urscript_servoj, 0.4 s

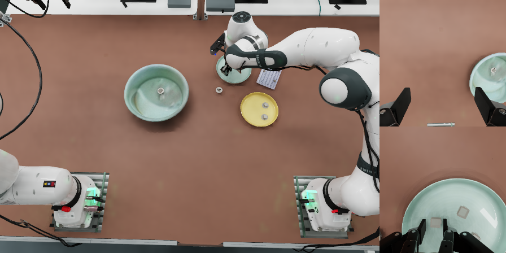R joints 18 51 18 -82 -18 129 -11, 608 -148 21, -2 -1 -100, 79 -61 -1, 33. L joints 2 8 0 -88 -3 97 0, 612 523 417, 3 -5 -100, 1 -100 5, 89. Camera -55 37 1038, 33 1 -94, 1 -100 -1
servoj([0.3076, 0.8850, 0.3160, -1.4318, -0.3169, 2.2527, -0.1959]) # right
rq_move(160) # right
servoj([0.0296, 0.1381, 0.0043, -1.5409, -0.0499, 1.6968, 0.0057]) # left
rq_move(0) # left

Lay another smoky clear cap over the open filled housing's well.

servoj([0.3053, 0.8881, 0.3170, -1.4349, -0.3191, 2.2720, -0.2059]) # right
